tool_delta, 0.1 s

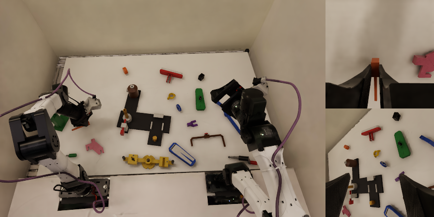R 218 668 439, -8 41 91, 76 62 -21, 82. L -374 898 449, 42 89 17, 45 -4 -89, 11. Camera 945, -1 86 51, 100 1 0

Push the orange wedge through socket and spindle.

R500500500500500500500 L547470500516487465489
